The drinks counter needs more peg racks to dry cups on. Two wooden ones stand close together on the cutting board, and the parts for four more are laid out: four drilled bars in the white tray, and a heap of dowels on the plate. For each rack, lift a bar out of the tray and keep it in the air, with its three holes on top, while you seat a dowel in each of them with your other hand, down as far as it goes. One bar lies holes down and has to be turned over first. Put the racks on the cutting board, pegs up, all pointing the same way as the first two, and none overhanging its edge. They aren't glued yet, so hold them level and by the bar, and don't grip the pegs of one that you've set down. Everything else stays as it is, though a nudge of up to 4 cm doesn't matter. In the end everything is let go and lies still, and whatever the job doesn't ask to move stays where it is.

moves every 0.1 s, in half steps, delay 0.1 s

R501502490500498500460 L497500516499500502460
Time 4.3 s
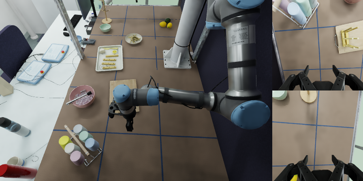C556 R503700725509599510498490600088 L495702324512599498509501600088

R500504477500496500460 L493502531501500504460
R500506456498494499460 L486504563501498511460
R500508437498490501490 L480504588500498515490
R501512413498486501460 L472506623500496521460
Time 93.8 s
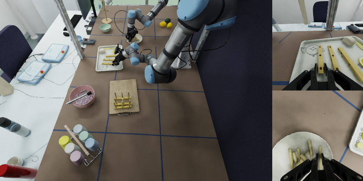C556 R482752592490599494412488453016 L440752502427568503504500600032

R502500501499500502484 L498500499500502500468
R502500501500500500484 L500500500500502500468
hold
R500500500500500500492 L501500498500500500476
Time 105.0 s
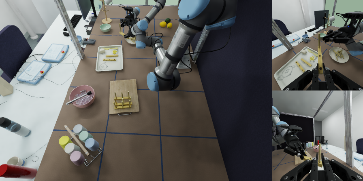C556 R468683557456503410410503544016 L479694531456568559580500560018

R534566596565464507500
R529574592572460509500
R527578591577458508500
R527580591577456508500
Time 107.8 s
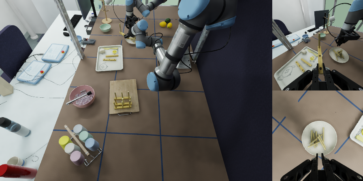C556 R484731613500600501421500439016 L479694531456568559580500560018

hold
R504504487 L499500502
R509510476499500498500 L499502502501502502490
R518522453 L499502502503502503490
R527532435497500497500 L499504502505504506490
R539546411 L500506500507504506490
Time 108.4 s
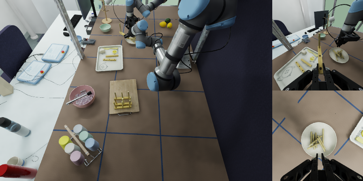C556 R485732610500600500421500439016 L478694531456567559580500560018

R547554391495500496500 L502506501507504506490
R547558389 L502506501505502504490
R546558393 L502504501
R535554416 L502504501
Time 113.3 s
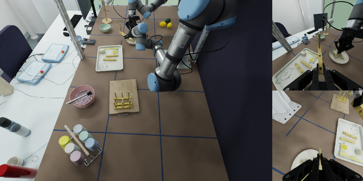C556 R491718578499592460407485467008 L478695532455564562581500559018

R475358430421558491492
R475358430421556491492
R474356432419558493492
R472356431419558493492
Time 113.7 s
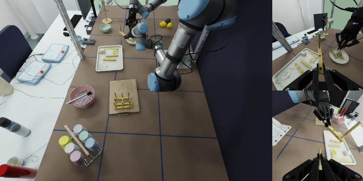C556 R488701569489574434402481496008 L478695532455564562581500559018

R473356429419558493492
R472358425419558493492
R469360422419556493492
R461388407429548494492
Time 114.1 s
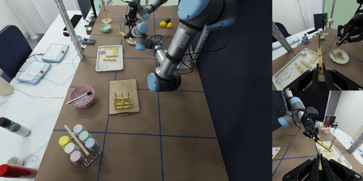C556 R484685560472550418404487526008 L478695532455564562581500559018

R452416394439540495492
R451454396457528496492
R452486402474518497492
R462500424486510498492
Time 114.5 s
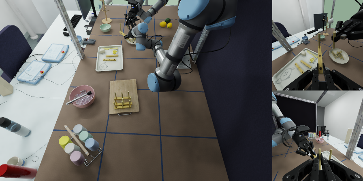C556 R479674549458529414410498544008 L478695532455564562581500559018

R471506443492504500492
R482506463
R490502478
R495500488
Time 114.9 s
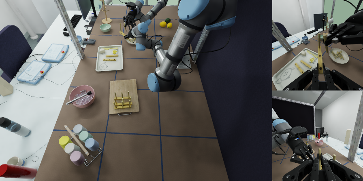C556 R475675541455526414411501546008 L478695532455564562581500559018

R497498495
R497498497
R499496498
R499496498
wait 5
R497502497
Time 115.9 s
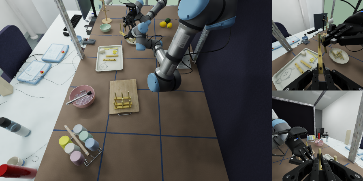C556 R474675540455525414411501547008 L478695532455564562581500559018

R492504491
R486508485502502499492
R479514479
R476516476
R476518476
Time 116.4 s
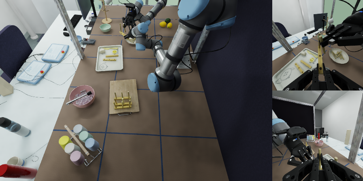C556 R473675539455525414412501547008 L478695532455564562581500559018

R479516479
R484514485
R489512488
R493512494
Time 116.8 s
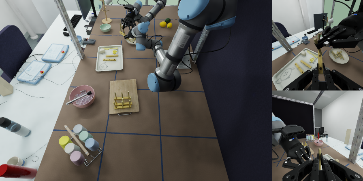C556 R471677536455526415412501547008 L478695532455564562581500559018

R497510497
R499510498
R499508498
R499508498
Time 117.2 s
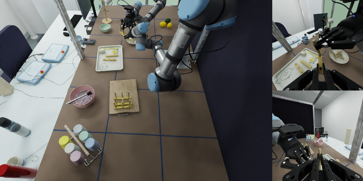C556 R470678535455526415412501547008 L478695532455564562581500559018

R499508498
R499508498
R499508498
R499506496
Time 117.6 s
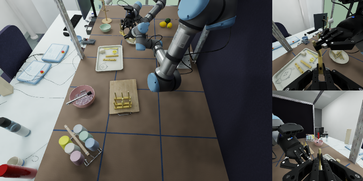C556 R470678535455526415412501547008 L478695532455564562581500559018

R499506496
R499506498
R499504498
R500504500
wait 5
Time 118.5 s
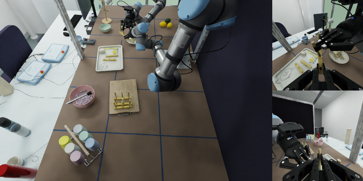C556 R470679535455526415412501547008 L478695531455564562581500559018

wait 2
R501500502497500503492
R505498506492500506492
R505498510485500508492
R507496512478500512492
R508498515473500513492
R508498517471500514492
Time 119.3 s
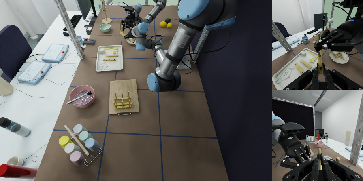C556 R470679536454520414412501547008 L478695532455564562581500559018

R508498515471500514492
R508498515471500514492
R509500513473500513492
R507500512476500512492
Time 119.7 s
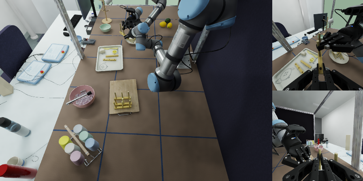C556 R471679538453507412412501547008 L478695532455564562581500559018

R506502508483500509492
R503502505488500505492
R501502502494500505492
hold
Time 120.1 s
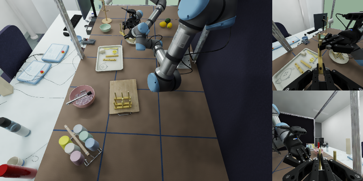C556 R472679539453497412412501547008 L478695532455564562581500559018

hold
hold
hold
hold
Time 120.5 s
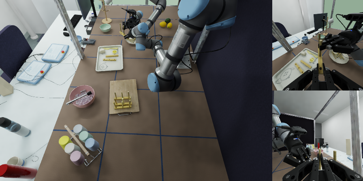C556 R472679539453496412412501547008 L478695532455564562581500559018

R501502498501500498514
R501500498501500498508
R501500498501500498508
R501500498500500500508
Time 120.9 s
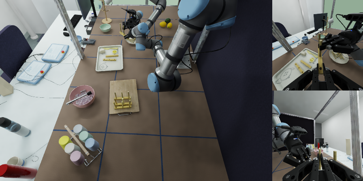C556 R472680539453496412412501547012 L478695532455564562581500559018

hold
hold
hold
hold
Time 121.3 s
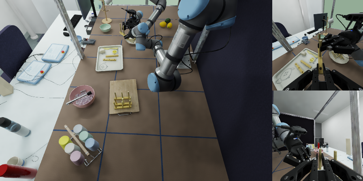C556 R472680539453496412412501547016 L478695532455564562581500559018

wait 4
R502502507
R506502514
R518502537
R531504559
R543514581503508488500
R553526597507516477500
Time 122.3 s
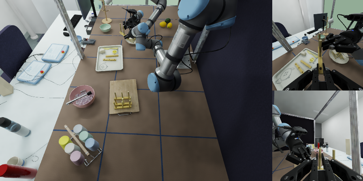C556 R474680542453496412412501547016 L478695532455564562581500559018

R555546597514528458500
R552560592518538445500
R550570586524546434500
R549578581525550428500
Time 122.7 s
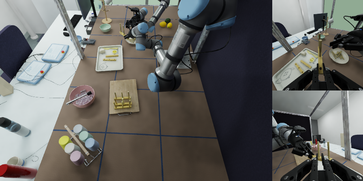C556 R480685553445508417418511556016 L478695532455564562581500559018

R548580579526552424500
R548582579527554422500
R548582579527554422500
R550582579527556422500
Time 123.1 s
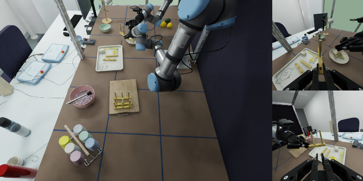C556 R485695562435535432438527574016 L478695532455564562581500559018

R550582579527556422500
R552582580527556422500
R552582580527556422500
R554582580527556422500
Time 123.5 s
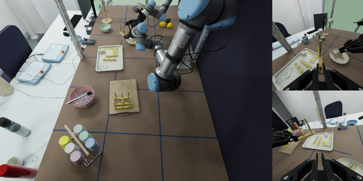C556 R491705571438563453466533588016 L478695532455564562581500559018

R551580582529556423500
R554580580527556421500
R552578578527556421500
R554576578527556421500
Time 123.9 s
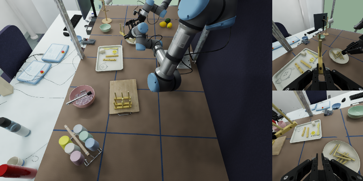C556 R497716580455585474498528596016 L478695532455564562581500559018

R550570571526552426500
R547566568524550432500
R541556558521542442500
R535548550517536449500
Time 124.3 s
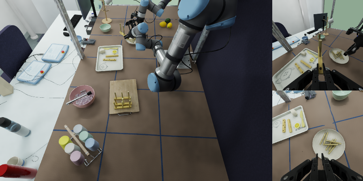C556 R503725589480598491525514596016 L478695532455564562581500559018

R527534537513528462500
R519524528510522472500
R511514518507514483500
R505508510503508490500
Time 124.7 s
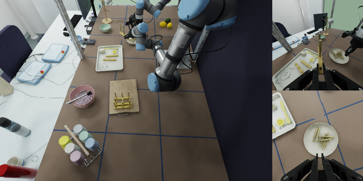C556 R507730594497600499539502592016 L478695532455564562581500559018

R502504507502504494500
R501502504
hold
hold
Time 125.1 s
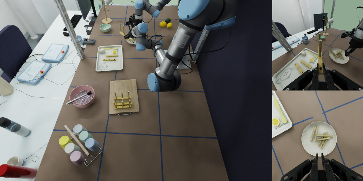C556 R507730595500600500541500591016 L478695532455564562581500559018

hold
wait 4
R498502501500494500500
R495504503500486500500 L500500500501500502490
R488508505500474500500
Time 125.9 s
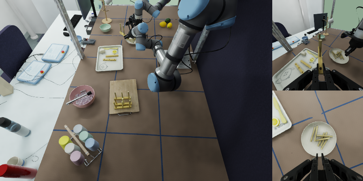C556 R507730595501600500540499591016 L478695532455564562581500559018

R484510506500462500500 L500500500503500503490
R477516508500446500500
R472518511501432498500 L502502501503500503490
R468522511501422498500
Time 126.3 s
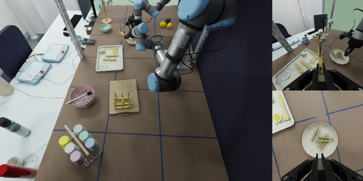C556 R506732596501600501527499596016 L478695532454563563581500559018

R464524515501414498500
R463526514501408498500
R462526516501406498500
R460526515501404498500
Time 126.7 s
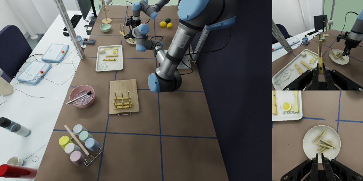C556 R501735598501600501492499600016 L479695532454562563581501559018

R460526515501404496500
R460528515501404496500
R460528515501404496500
R460526515501406498500
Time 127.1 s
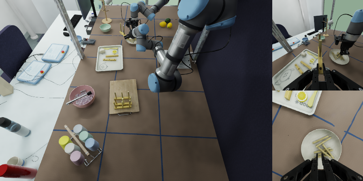C556 R497738600502600502454499589016 L479695532454562563581501559018

R462526516499408498500
R467522513499418498500
R469520512501428498500
R476520510501444498500
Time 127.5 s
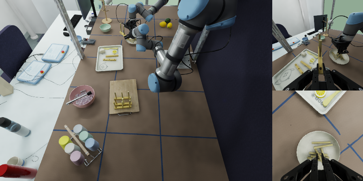C556 R492741602502600503424500565016 L479695532454562563581501559018

R481520507500456500500
R488524505500472500500
R493528502500482500500
R496530501500490500500
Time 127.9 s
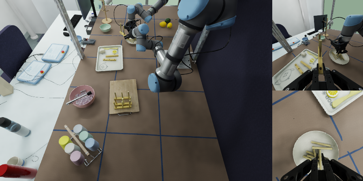C556 R490743603502600504413500549016 L479695532454562563581501559018

R498532499
R501532498
R502530499
R502526499
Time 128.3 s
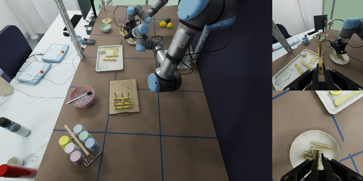C556 R489747603502600504411500546016 L479695532454562563581501559018

R502522499
R502516499
R501510498
R501506498
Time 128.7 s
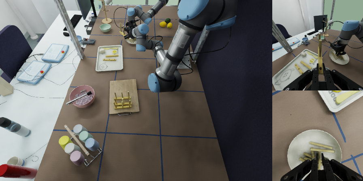C556 R489749603502600504411500546016 L479695532454562563581501559018

R501504496
R501502496
hold
hold
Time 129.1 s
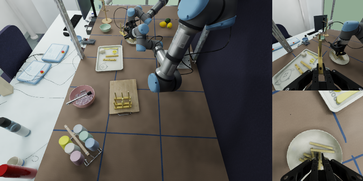C556 R490750603502600504411500546016 L479695532454562563581501559018

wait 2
R499506502
R499512502
R499512502
R500510500
R500506500
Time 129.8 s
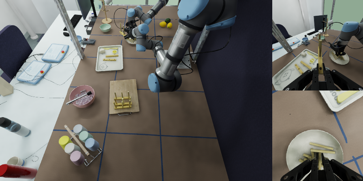C556 R490751603502600504411500546016 L479695532454562563581501559018

hold
hold
hold
R500500500500500500484
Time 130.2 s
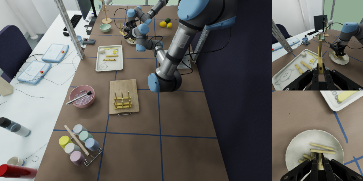C556 R490752603502600504411500546016 L479695532454562563581501559018

R498498499500500500484
R498498499500500500484
hold
R500500500500500500492
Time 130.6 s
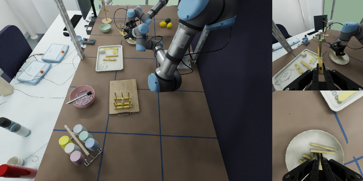C556 R490752603502600504411500546009 L479695532454562563581501559018

R500500500500500500492
R499498502500500500492
R499496502
R499486502
R500476500
R500452500
R500432500
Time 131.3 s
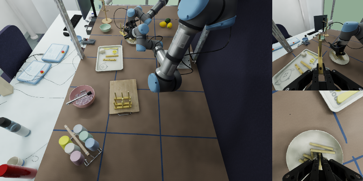C556 R489750603502600504411500546009 L479695532454562563581501559018

R501400490491502504492
R500374479481504507492
R499358454463506514492
R498350435446508522492
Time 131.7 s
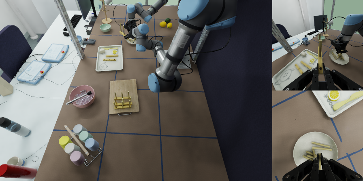C556 R489740602501600500411500546009 L479695532454562563581501559018

R498352416431510528492
R498356408423510529492
R500360402418510532492
R500362400416510532492
